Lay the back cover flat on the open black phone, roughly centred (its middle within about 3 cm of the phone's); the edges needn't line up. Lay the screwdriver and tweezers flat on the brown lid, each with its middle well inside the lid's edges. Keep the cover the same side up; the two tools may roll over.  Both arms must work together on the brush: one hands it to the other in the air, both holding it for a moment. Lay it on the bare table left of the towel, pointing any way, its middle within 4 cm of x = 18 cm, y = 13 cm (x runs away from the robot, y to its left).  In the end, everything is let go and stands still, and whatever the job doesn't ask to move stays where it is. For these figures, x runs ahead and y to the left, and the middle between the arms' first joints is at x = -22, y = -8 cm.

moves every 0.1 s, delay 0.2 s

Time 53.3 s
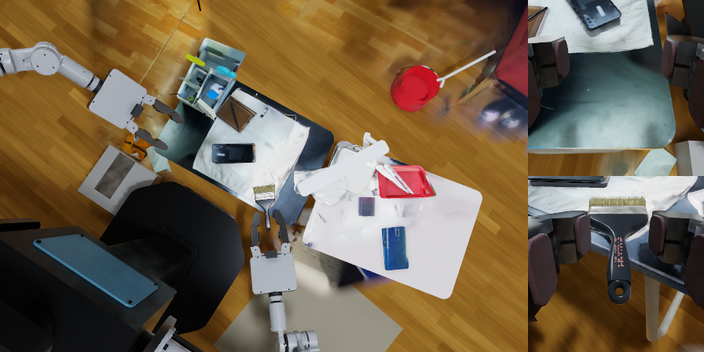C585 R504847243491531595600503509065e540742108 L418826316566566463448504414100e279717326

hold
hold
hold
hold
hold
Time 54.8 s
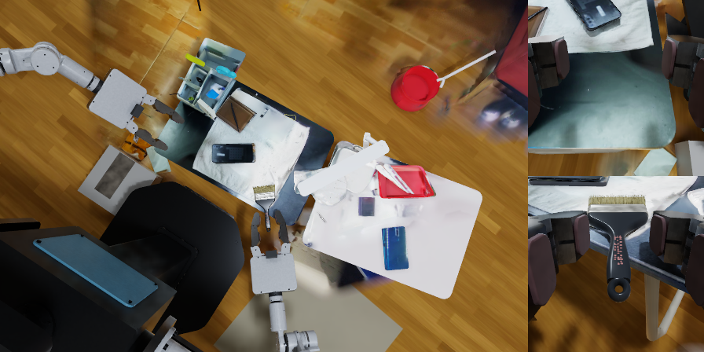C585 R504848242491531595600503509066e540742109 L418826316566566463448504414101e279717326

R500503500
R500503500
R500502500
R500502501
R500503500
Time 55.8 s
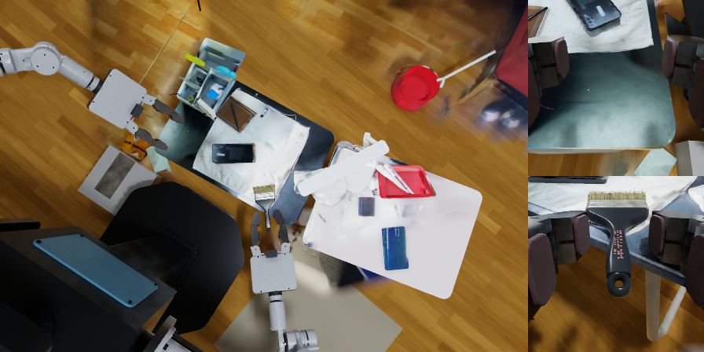C585 R504850243491531595600503509066e539743110 L418826316566566463448504414100e279717326

hold
R500500499
R501499499
R501498499
R501499499
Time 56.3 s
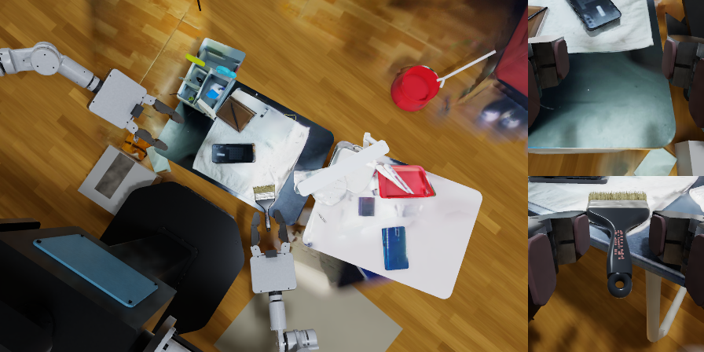C585 R504850243491530595600502509066e539743110 L418826316566566463448504414101e279717326

hold
hold
hold
hold
hold
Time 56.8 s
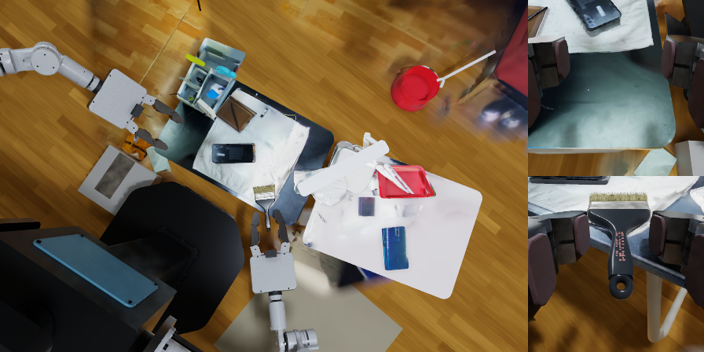C585 R503849243491530595600503509066e539743110 L418826316566566463448504414100e279717326

hold
hold
hold
hold
hold
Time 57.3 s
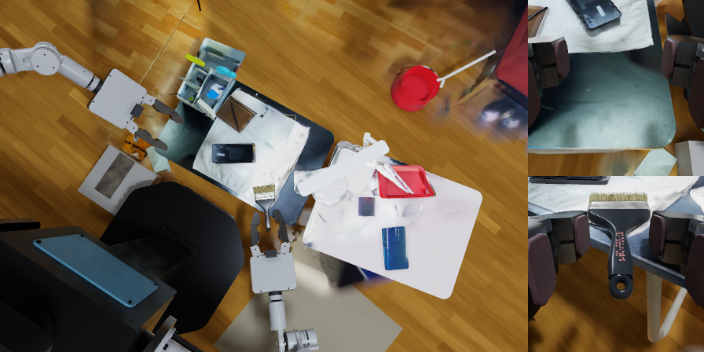C585 R504849243491530595600503509066e539743110 L418826316566566463448504414100e279717326

hold
hold
hold
hold
hold
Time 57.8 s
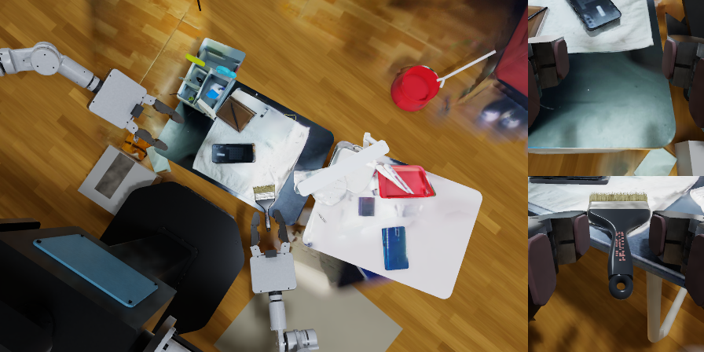C585 R504849243491530595600503509066e539743110 L418826316566566463448504414101e279717326

hold
hold
hold
hold
hold
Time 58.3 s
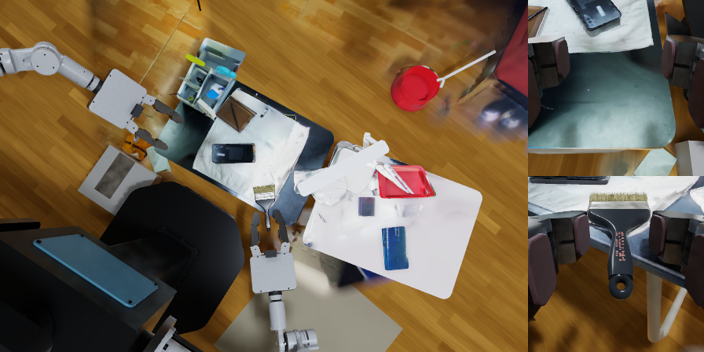C585 R504849243491530595600503509066e539743110 L418826316566566463448504414100e279717326

hold
hold
hold
hold
hold
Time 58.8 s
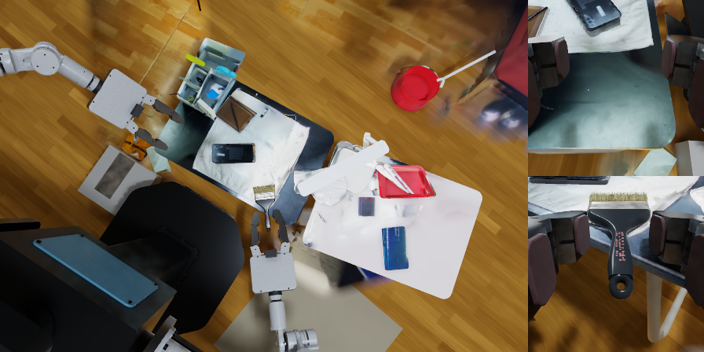C585 R504849243491530595600503509066e539743110 L418826316566566463448504414100e279717326

hold
hold
hold
hold
hold
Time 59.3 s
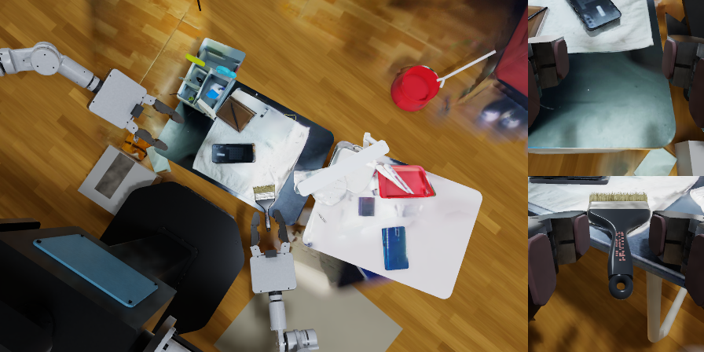C585 R504849243491530595600503509066e539743110 L418826316566566463448504414101e279717326

hold
hold
hold
hold
hold
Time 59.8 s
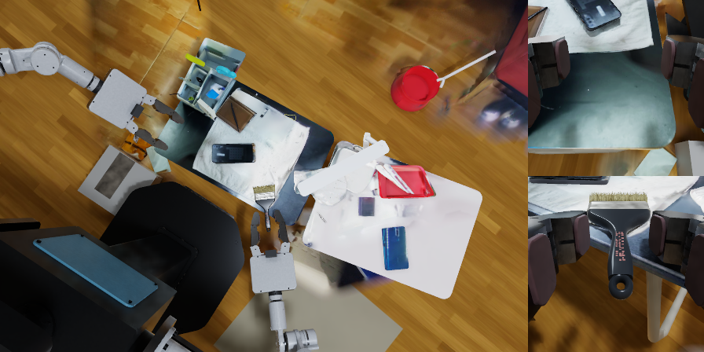C585 R504849243491531595600503509066e539743110 L418826316566566463448504414100e279717326

hold
hold
hold
hold
hold
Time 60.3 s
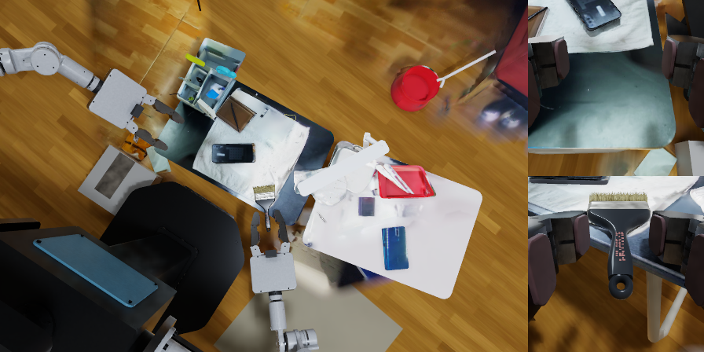C585 R504849243491531595600503509066e539743110 L418826316566566463448504414100e279717326

hold
hold
hold
hold
hold
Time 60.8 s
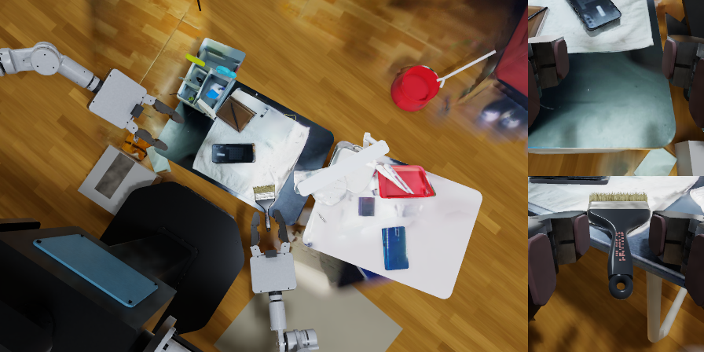C585 R504849243491531595600503509066e539743110 L418826316566566463448504414101e279717326

hold
hold
hold
hold
hold
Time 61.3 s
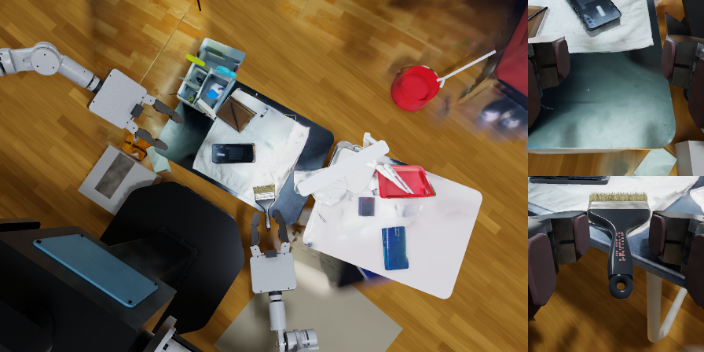C585 R504849243491531595600503509066e539743110 L418826316566566463448504414100e279717326

hold
R500499500500500500487
R500499500500500500487
R500499501500500500488
R500499502500500500488
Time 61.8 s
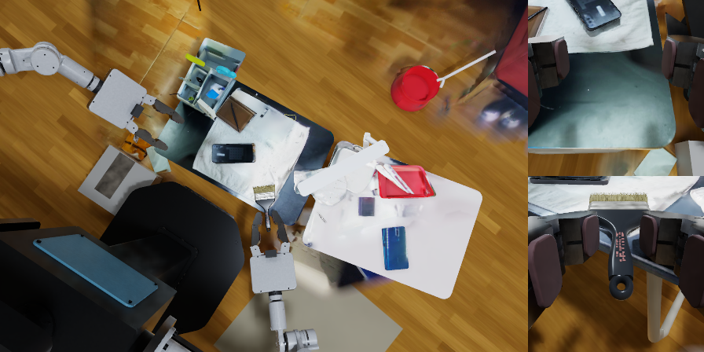C585 R503849243490531595600503509050e539743110 L418826316566566463448504414100e279717326

R500499503500500500489
R500500503500500500489
R500500504
R500500503
R500499503
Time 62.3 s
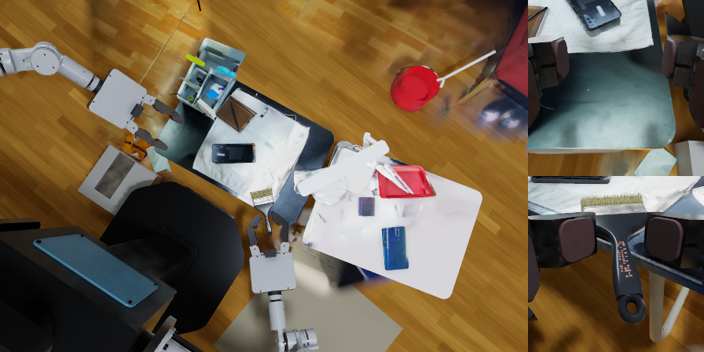C585 R503849243490531595600503509023e539743110 L418826316566566463448504414101e279717326

R499499503
R500500502500500500509
hold
hold
R500499500500500500506
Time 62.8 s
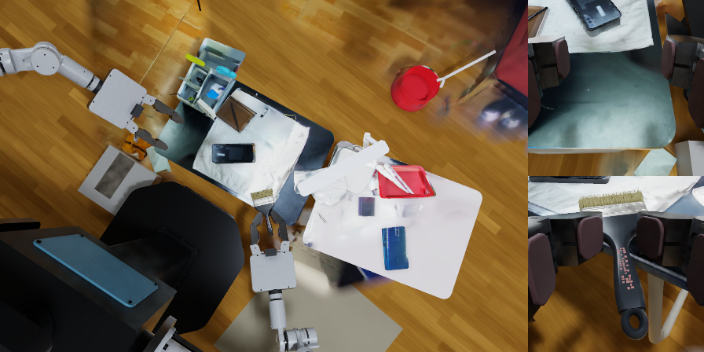C585 R503850244490531594600503509024e539743111 L418826316566566463448504414100e279717326

hold
hold
hold
hold
hold
